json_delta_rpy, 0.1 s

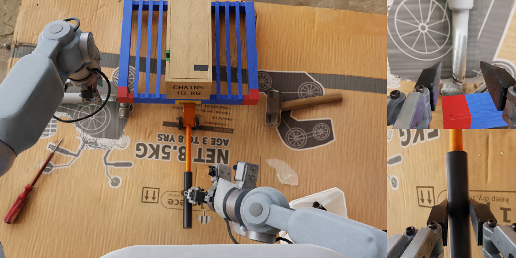R 239 25 50, 21 53 -82, -10 -83 -55, 23. L 499 248 68, 0 -6 -100, 100 -1 0, 44. Camera 107 12 1219, 25 0 -97, -1 -100 0

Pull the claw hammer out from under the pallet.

{"right": {"grip": 0.00}, "left": {"position": {"x": 0.2, "y": -0.7, "z": 0.2}}}
